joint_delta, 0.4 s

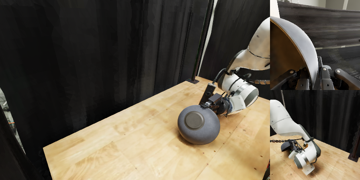R joints -1 60 -27 -109 88 50 102, 481 57 140, 8 96 28, -2 -27 96, 15. Camera 262 568 481, 71 -52 -48, -58 -82 2

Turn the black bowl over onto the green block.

R575421411436471607514537
